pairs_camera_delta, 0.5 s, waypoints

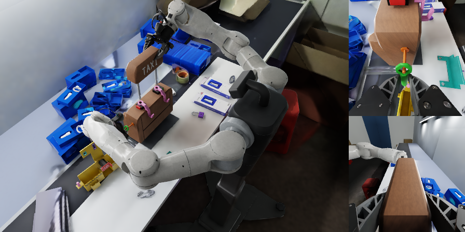R -110 -270 1207, -53 84 -13, -81 -45 38, 60. L -244 84 1298, 30 19 93, 82 45 -35, 14. Camera 1227, 0 -64 -77

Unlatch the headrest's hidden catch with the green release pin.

R: position x=+0 y=+0 z=+0 rotation rx=+0.0 ry=-0.1 rz=+0.0 grip=-41 | L: position x=+8 y=-6 z=+8 rotation rx=+0.0 ry=+0.2 rz=+0.3 grip=-14
